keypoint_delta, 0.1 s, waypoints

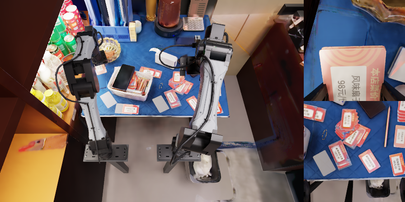R 181 571 443, 0 89 45, 100 1 -1, 98. L -291 785 637, -6 98 16, 93 0 37, 55. Camera 869, 1 88 47, 100 -1 0

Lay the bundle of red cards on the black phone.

R500500500 L567446467475501475547501526
